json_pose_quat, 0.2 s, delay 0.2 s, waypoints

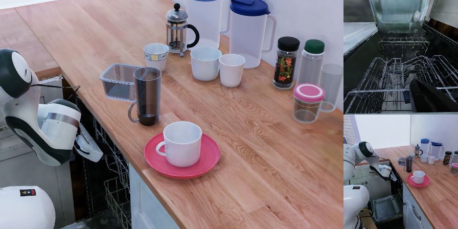R 609 397 -197, 69 -23 -68, 31 95 0, 0. Camera -201 -610 798, 62 56 -55, 67 -74 0
{"arm": {"position": [0.609, 0.397, -0.197], "rotation": [0.393, 0.145, 0.906, -0.065], "gripper": 0.000}}

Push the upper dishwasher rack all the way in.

{"arm": {"position": [0.619, 0.392, -0.195], "rotation": [0.391, 0.149, 0.906, -0.067]}}
